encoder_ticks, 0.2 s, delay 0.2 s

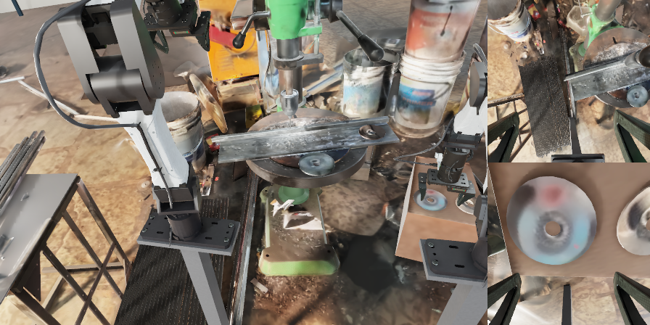R joints -9 164 98 -26 0 -2, 421 -349 278, -2 1 -100, -13 -99 0, 98. L joints 12 76 98 -84 6 10, 273 321 833, 48 -1 -88, 0 -100 1, 98. Camera -413 4 1065, 75 24 -61, 22 -97 -11
1949,3908,3165,1757,2044,2031,98,2186,2913,3158,1097,2118,2164,98

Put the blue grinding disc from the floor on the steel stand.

1964,3937,3190,1764,2044,2047,98,2186,2913,3158,1097,2118,2164,98
